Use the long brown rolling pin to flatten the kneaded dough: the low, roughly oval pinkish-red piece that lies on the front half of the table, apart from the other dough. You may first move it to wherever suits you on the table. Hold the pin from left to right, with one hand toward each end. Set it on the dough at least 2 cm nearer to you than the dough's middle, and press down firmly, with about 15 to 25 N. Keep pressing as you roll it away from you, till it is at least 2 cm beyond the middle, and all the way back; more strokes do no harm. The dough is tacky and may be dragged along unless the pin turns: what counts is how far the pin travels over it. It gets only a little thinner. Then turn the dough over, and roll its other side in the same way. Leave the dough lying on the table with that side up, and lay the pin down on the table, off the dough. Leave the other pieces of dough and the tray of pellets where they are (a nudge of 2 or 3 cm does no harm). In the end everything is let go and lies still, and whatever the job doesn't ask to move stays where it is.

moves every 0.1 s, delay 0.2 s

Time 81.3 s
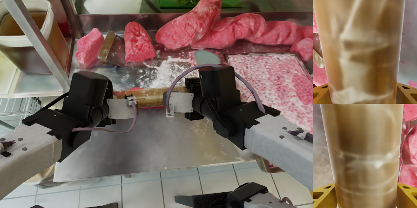C562 R528621321479571567493430571058 L468624315511574567510566426058

R478475526529500507490 L483464529533501503490
R488485515524501506490 L492474519528502503490
R495492507519502504490 L497482512523503503490
R498496503515502502490 L498486507518503503490
R501498501512502501490 L499488505515503504490
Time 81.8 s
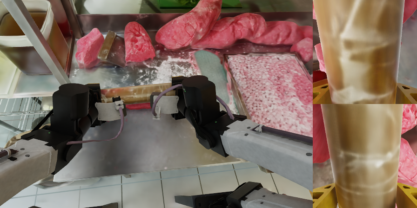C562 R519625324474557578493419558058 L460628318508561579510578438058

R503498502510502500490 L499488506513503505490
R505500501507502499490 L498491504510502505490
R506505498504501497490 L497497500507501505490
R506511494501501496490 L497502496504501505490
R507516491499501495490 L496508493502501506490
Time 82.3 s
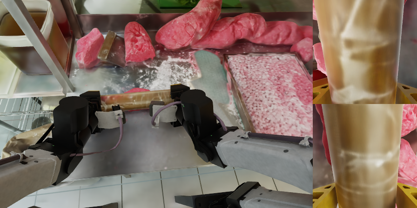C562 R519629322473553581494416553058 L459632315508557582509581442058

R509521489497501495490 L496512490499501506490
R510521489496502494490 L496512490498501506490
R511525487494502494490 L496516488496501506490
R512527486493502493490 L495519486495502506490
R512530485492502492490 L495521485494502507490
